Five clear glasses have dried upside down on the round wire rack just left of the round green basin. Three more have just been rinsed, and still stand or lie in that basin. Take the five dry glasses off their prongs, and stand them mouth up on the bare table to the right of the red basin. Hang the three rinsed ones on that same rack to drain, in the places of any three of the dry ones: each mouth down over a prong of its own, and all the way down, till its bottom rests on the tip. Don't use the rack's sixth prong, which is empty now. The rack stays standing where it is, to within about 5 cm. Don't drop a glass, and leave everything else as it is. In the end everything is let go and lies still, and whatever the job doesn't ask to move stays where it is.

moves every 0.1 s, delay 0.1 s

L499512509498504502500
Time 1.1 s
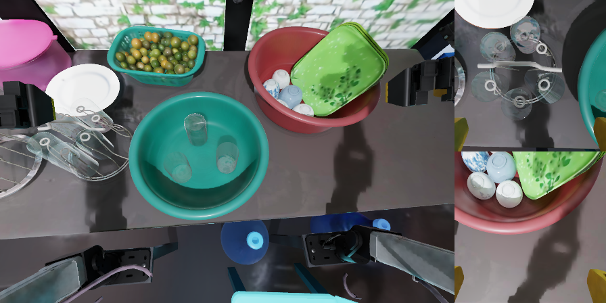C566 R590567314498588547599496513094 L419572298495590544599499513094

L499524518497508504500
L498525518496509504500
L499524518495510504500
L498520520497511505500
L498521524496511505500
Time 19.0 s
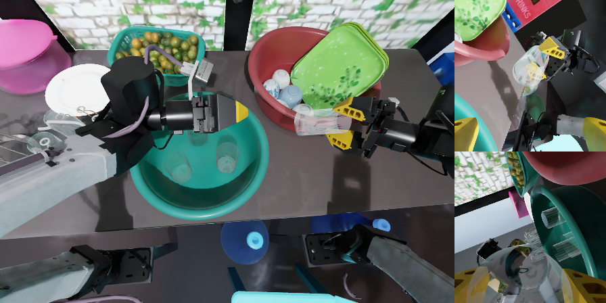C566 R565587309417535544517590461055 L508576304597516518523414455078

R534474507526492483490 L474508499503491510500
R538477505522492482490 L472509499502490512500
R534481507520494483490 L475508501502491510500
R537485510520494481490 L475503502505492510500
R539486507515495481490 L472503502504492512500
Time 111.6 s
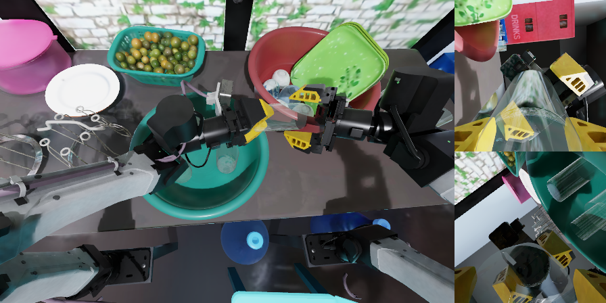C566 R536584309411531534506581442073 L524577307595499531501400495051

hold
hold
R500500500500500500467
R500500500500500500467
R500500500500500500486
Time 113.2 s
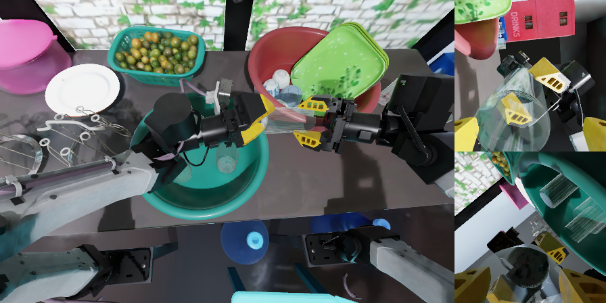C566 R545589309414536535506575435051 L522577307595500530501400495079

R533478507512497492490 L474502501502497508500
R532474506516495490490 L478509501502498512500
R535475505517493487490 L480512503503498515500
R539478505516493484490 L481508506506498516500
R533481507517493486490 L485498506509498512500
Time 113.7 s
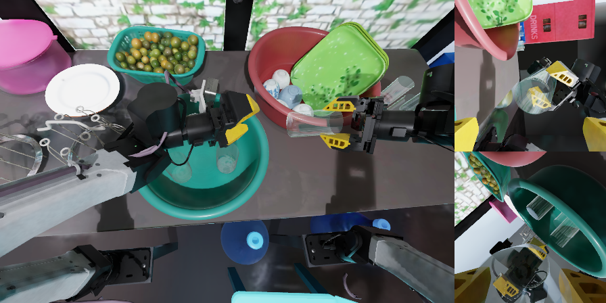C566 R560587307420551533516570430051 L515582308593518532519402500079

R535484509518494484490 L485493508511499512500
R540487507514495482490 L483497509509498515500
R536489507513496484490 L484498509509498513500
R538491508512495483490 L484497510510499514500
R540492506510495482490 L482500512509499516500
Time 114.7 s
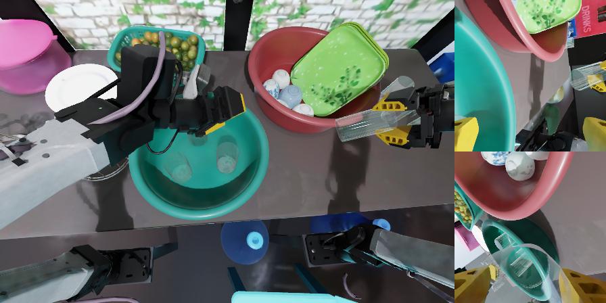C566 R589585309445575536548564440051 L508583311581548532554416489079

R542498507505497483490 L481513515505500518500
R537497507505498485490 L483514514504500516500
R538499508504497484490 L483513515504501517500
R542500509504497482490 L481514514504502519500
R538499509504498484490 L483513514504502516500
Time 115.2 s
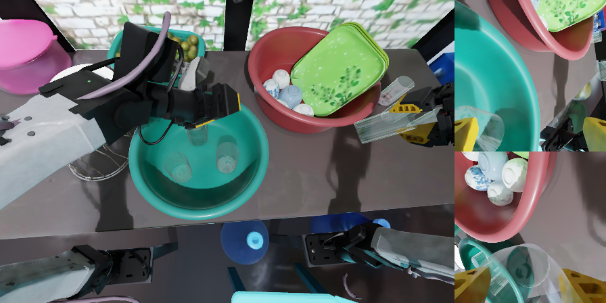C566 R601587311458583536559555442051 L505586314572562531568428487079

R537500509504498485490 L483513513504502516500
R536500510504498485490 L483513511503502516500
R543502513504499483490 L481515512502503518500
R547504513504499481490 L479515514502504520500
R540502510503499484490 L481514513502503517500
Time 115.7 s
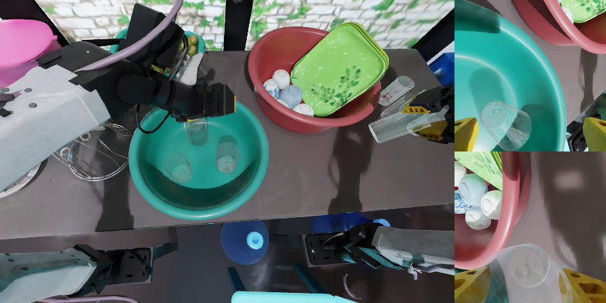C566 R614590314475589538570544443051 L501590316561575528580442482079

R540503510502498484490 L481514513502504517500
R542505513502498483490 L479514511501504519500
R539504512503499485490 L481514511501504517500
R539506511502499484490 L480514512501505517500
R541508512501499483490 L479515511500505519500
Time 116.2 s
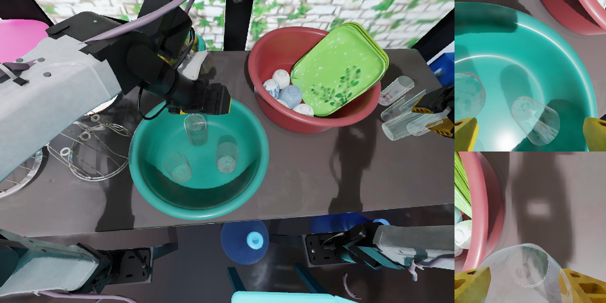C566 R629594320495591541579529445051 L497594318546586523588460475079

R535511509500499486490 L480514511500504517500
R535517508498500487490 L480514510500505517500
R537519509498500486490 L479514509499506518500
R533518507498500488490 L481513509499505516500
R530521504496500489490 L481515509499505516500
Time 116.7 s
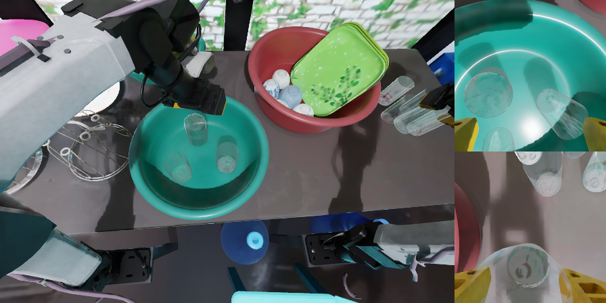C566 R640597326511589544583516447051 L493597320532593519592475469079

R530521505497500489490 L480515508498505517500
R531525507498500489490 L480519507497506517500
R529529504497500490490 L480522507498506517500
R520523499496500493490 L483519504498504513500
R517522497496500495490 L485519502498503512500
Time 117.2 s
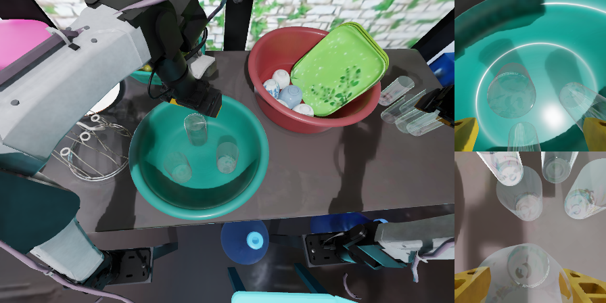C566 R649605331522587545585505448051 L489602322518597515592489461079

R516519499498500495490 L487518501498502510500
R515521499498500495490 L487519501497502509500
R512518496497500497490 L488518499497501508500
R511516496498501498490 L490518498497501507500
R511513498 L491519498497500506500
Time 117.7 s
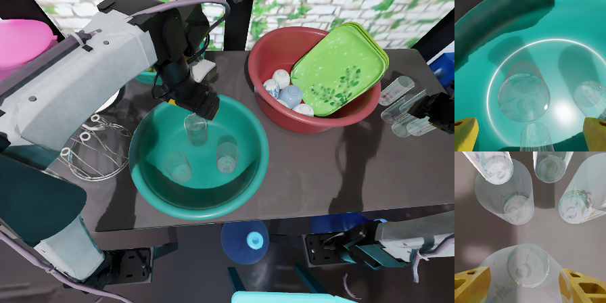C566 R651612332526586544586501448051 L487605323512598515591495458079

R510513497499501498490 L491520498497500506500
R509514497 L490522496496500506500
R510514497498501498490 L490523495495500506500
R510513497 L490523495495500506500
R509512497499500498490 L491522495495500506500
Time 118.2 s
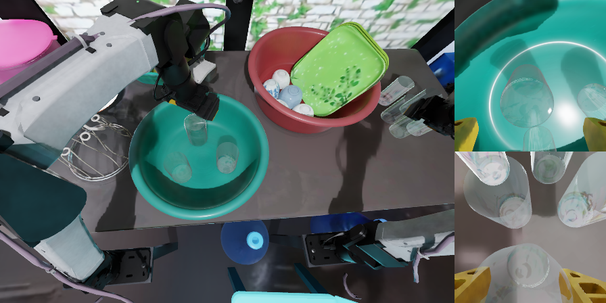C566 R652616333528585544585500448051 L487606324512598517590496457079

R508509496 L490521494495499506500
R508507496 L490520494495499506500
R508505496 L491519494495499506500
R508504497 L491518495496499505500
R508504497 L491518495496499505500
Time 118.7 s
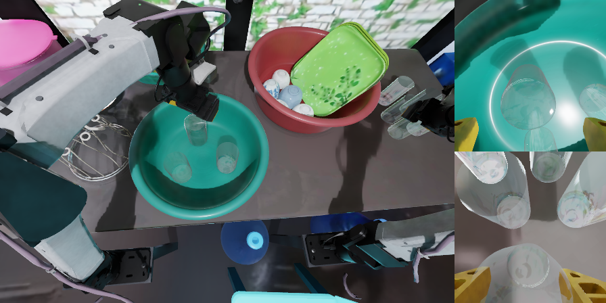C566 R653617333528585545586499448051 L486608324510598516590497457079

R508504497 L493514496496499504500
R506503497 L495508498498500503500
R504501499 L497504498
R502499500 L497501498
hold
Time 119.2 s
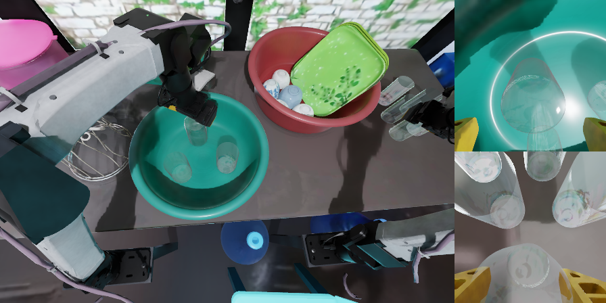C566 R654619332528585544585498448051 L484612323507599513591499458079

hold
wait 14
R500504500 L502509499
R500507500 L502518498499500500500
R499508499 L503517499
R497512496 L504514500
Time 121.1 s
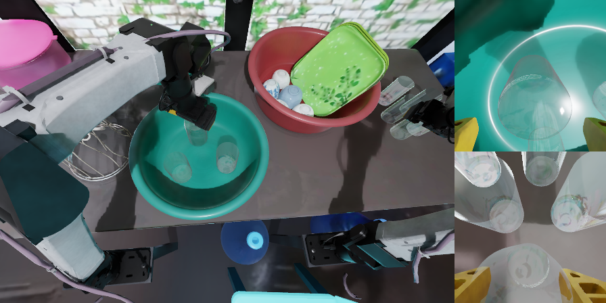C566 R655619333530584545585498448051 L484617321505599511591500457079

R497513496 L505514502
R497513496 L504514501
R496511496 L504511501
R496511497 L504510502
R497510497 L505509503
